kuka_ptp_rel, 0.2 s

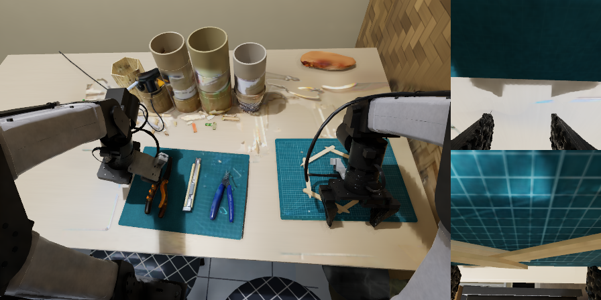R joints 6 116 69 -76 1 -1, 211 -210 14, -55 -6 -83, 11 -99 0, 91. L joints 10 94 52 -46 -22 97, 254 338 34, -3 37 -93, -100 -5 1, 43. Camera 44 2 572, 49 14 -86, 15 -99 -8

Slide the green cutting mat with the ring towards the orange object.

R: PTP_REL {A1 -0.01, A2 2.77, A3 4.11, A4 -1.69, A5 0.11, A6 -0.02}
R: GRIP(92.2)
L: GRIP(43.0)
